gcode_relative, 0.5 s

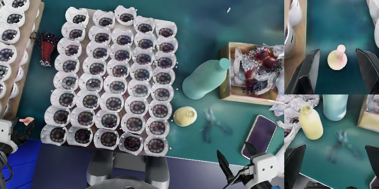R 161 -275 159, 75 32 -58, 37 -93 -3, 82. L 172 358 40, 79 -6 -61, -7 -100 0, 49. Camera 158 14 714, 22 -3 -98, 12 -99 6

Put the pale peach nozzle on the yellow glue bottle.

T2 G91 G1 X0.2 Y0.5 Z-4.0 A0.0 B0.0 C0.0 S47.8
